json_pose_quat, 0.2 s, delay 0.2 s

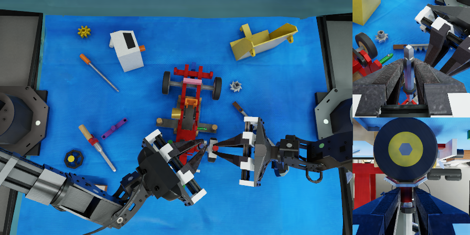R -77 -88 79, 12 87 -49, -99 13 -2, 12. L -78 -37 163, 59 -77 -25, -79 -62 2, 10. Camera -136 20 657, 23 -1 -97, 1 -100 1
{"right": {"position": [-0.077, -0.088, 0.079], "rotation": [0.386, -0.574, 0.643, 0.329], "gripper": 0.012}, "left": {"position": [-0.078, -0.037, 0.163], "rotation": [0.277, 0.713, -0.339, 0.548], "gripper": 0.010}}

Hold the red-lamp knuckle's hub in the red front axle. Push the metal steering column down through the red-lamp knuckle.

{"right": {"position": [-0.077, -0.085, 0.079], "rotation": [0.387, -0.570, 0.645, 0.332], "gripper": 0.000}, "left": {"position": [-0.077, -0.037, 0.161], "rotation": [0.277, 0.713, -0.339, 0.547], "gripper": 0.000}}
